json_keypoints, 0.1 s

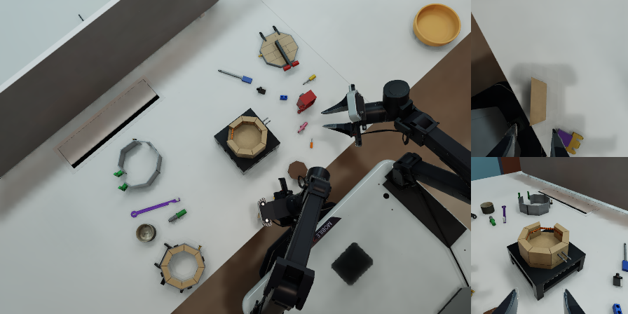R 278 -190 220, 63 73 -27, 76 -65 -1, 38. L 196 76 75, 26 43 -87, 86 -51 0, 29. Camera 204 200 1200, 17 -13 -98, -69 -73 -2
{"right": {"points": [203.3, -278.2, 252.2, 256.6, -171.7, 220.1, 300.3, -209.2, 219.8]}, "left": {"points": [164.6, 24.6, 179.5, 216.7, 63.1, 75.6, 174.8, 88.3, 75.4]}}

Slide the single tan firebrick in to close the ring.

{"right": {"points": [202.8, -275.5, 255.5, 251.7, -166.1, 225.9, 297.3, -201.9, 225.6]}, "left": {"points": [165.4, 25.0, 179.0, 218.3, 63.2, 75.3, 175.5, 88.9, 74.9]}}
